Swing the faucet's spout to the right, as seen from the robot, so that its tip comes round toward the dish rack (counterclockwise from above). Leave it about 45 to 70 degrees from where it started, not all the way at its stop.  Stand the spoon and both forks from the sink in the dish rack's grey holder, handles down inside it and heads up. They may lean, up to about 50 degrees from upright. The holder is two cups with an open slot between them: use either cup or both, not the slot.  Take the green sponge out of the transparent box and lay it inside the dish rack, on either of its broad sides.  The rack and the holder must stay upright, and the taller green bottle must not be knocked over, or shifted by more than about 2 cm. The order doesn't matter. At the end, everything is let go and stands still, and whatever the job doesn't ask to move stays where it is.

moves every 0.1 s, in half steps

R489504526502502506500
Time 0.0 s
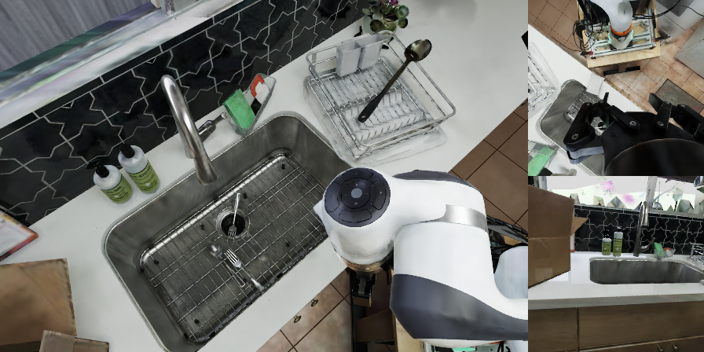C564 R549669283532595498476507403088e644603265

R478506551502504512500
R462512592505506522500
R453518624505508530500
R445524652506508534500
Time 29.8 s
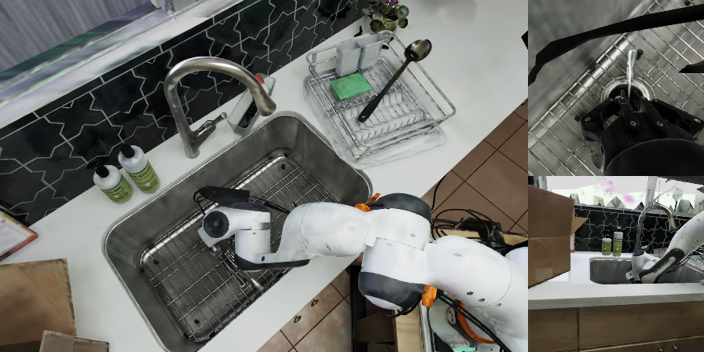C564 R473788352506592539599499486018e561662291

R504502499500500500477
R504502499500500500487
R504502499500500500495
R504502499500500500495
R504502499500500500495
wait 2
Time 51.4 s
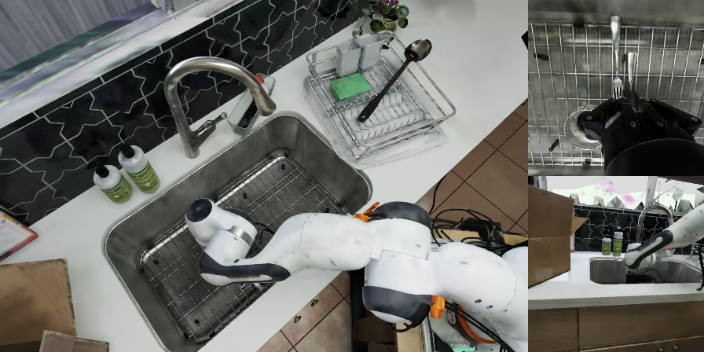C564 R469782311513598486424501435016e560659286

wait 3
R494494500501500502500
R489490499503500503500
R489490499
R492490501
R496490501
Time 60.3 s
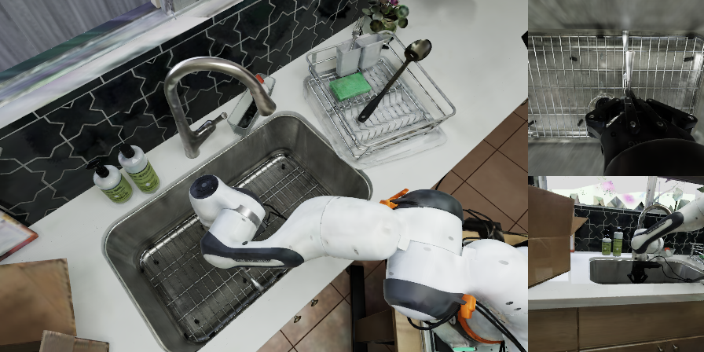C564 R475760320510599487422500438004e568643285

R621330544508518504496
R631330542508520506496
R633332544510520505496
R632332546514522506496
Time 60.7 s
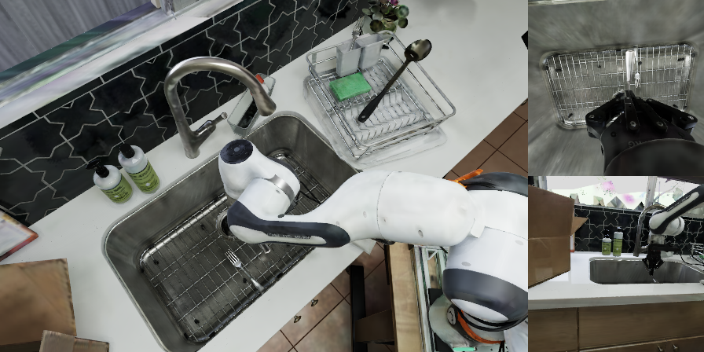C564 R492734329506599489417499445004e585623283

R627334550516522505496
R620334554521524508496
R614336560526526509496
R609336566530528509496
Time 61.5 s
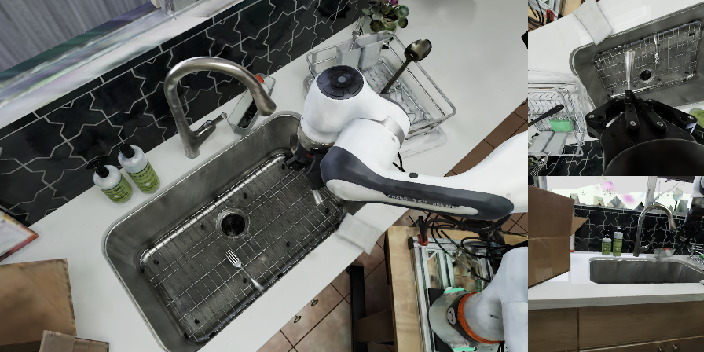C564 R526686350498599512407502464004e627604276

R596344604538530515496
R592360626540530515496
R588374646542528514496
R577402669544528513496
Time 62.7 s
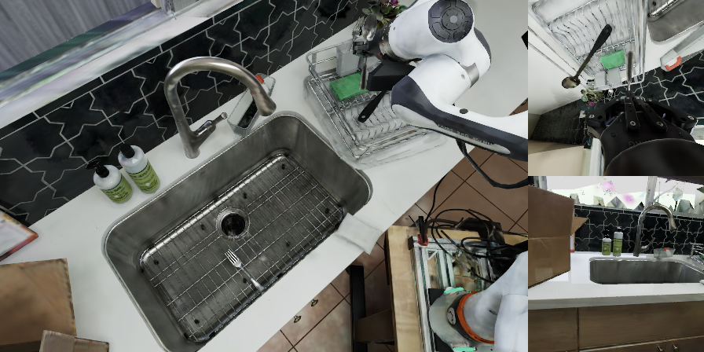C564 R565660423493576564400496494004e631604281

R520476743550518505496
R509482728547516504496
R498490713545514504496
R480508687541508504496
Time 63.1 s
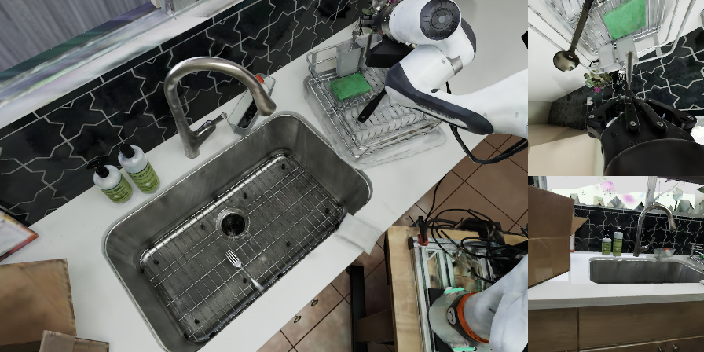C564 R573661450497563578400494501004e618610294

R467522666539504504496
R459524635533502504496
R455522611528500504496
R451504578521498502496
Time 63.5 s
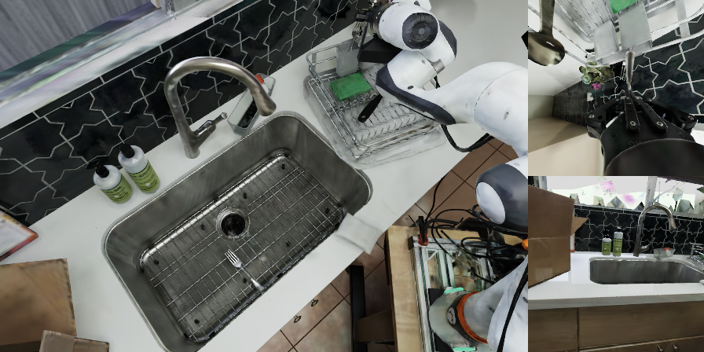C564 R574668466499554584400493504004e608617305

R452490555517498501496
R453480538515496501496
R457476528513496502496
R457478524511496503496
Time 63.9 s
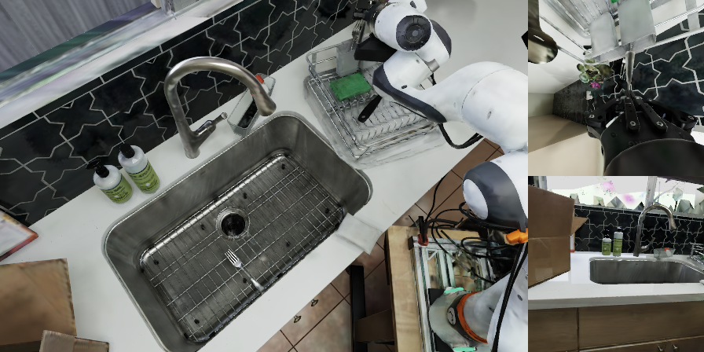C564 R574668469500552586400493504004e606620308

R457482522511496501496
R460486519509496501496
R471490515506496500496
R485494511
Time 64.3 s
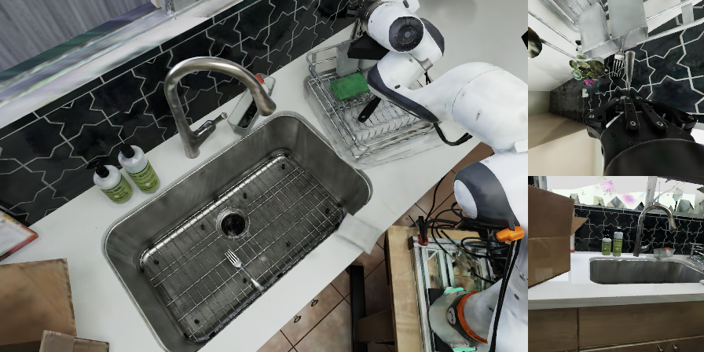C564 R568667471498549587400492502004e604622309

R497494505
R505494503
R508496498
R505498496
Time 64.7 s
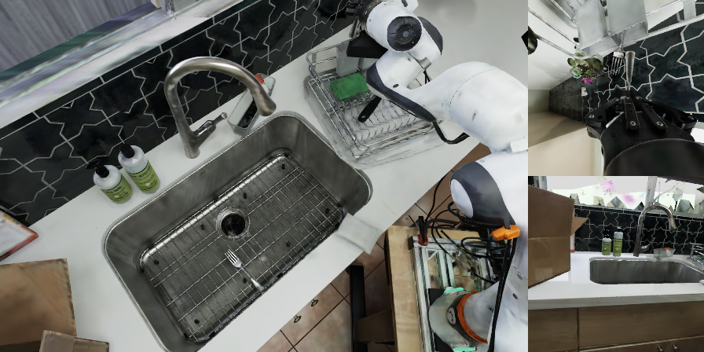C564 R568666472498548588400492502004e603623310

R505502496
R503502495
R500502494
R498502494
R498502494
R498502494
R498502494
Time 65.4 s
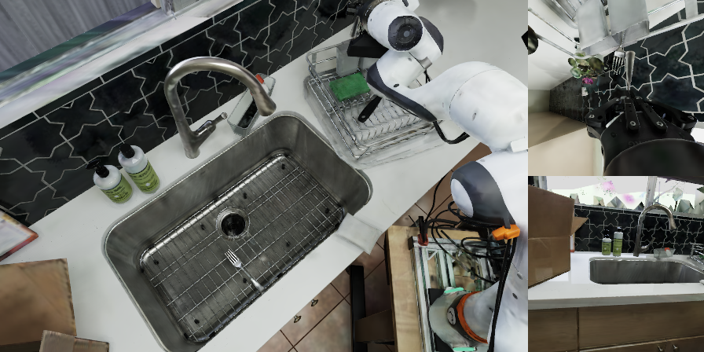C564 R568666472498548588400492502004e603623310

R500502494
R500502494
R503500495
R503500495
R503500495
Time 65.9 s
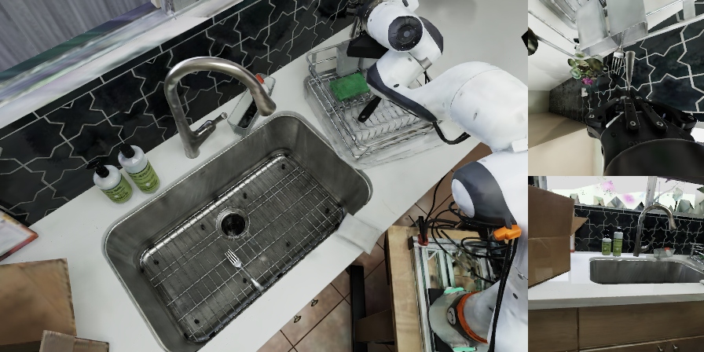C564 R568666472497548588400491502004e603623310

R503500497
hold
hold
hold
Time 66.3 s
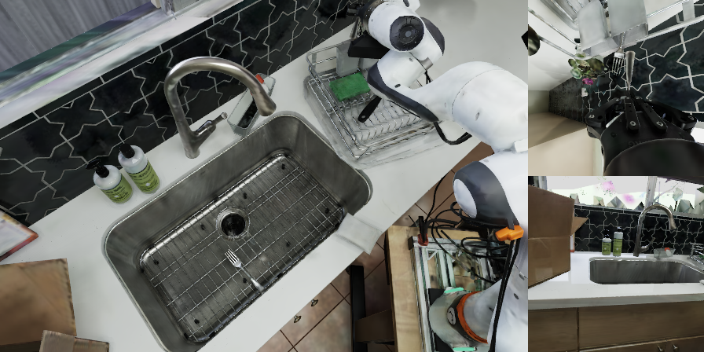C564 R568666472497548588400492501004e604622309

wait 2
R499506498504500492496
R498510494508498485496
R497514490512496477496
R494518489513496475496
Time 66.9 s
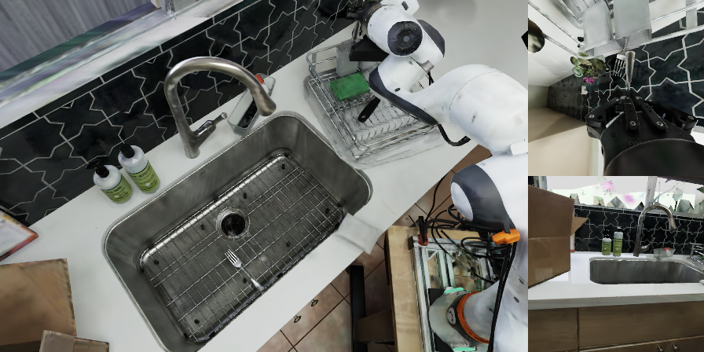C564 R569667470499547588400499499004e601623308

R493524492516496476496
R492528494516496476496
R494544495514498483496
R496558495512500490496
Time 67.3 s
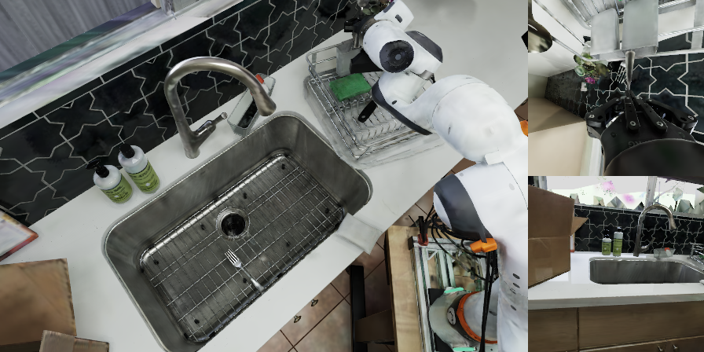C564 R569672468501543590400509497004e594625306

R496568495509500495496
R499586492505502496496
R503600491
R501596489
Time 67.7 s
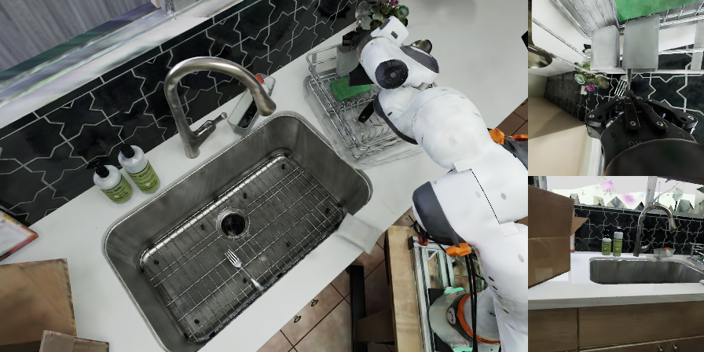C564 R571684466502543590401510497005e588631305

R494560495506502498496
R491532499508502499496
R488508502509500501496
R487494504509500501496
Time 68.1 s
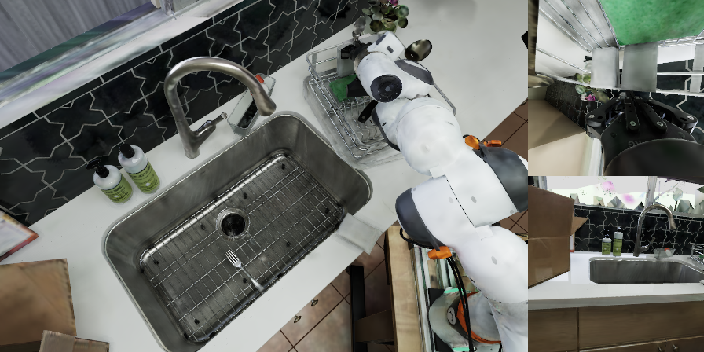C564 R572693465502543590401511497004e582636306

R485484507509500501496
R485480507509500501496
R485480505508500499522
R483480505506500500522
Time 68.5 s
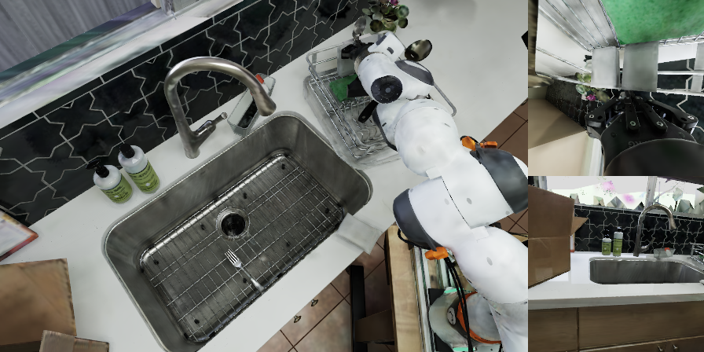C564 R572692465502542591401511498010e581637306

R483484505506500500521
R485490505504500501511
R492494507
R496498508
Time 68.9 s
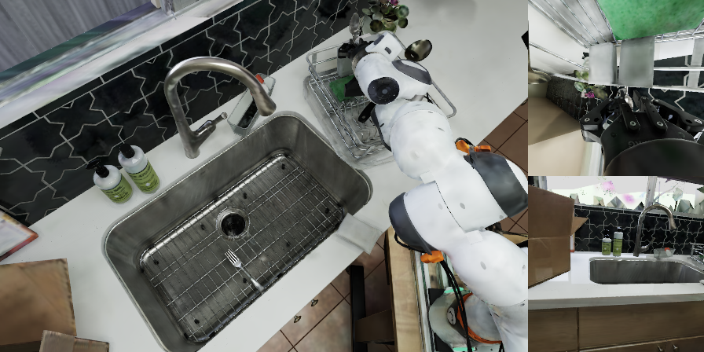C564 R570691465502540592401510498027e580638305

R500500506
R501500504
hold
hold
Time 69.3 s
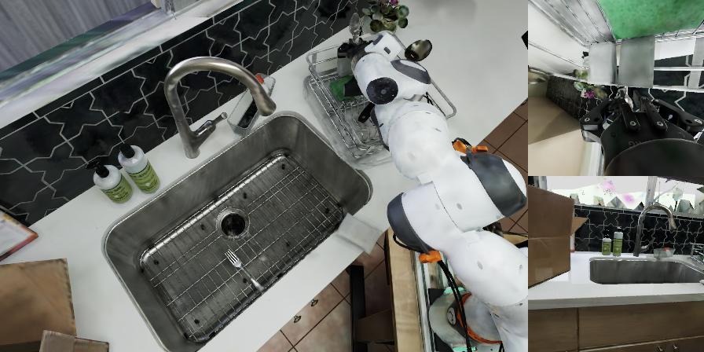C564 R570691465503540592401511498027e579639305

hold
hold
hold
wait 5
R498482480
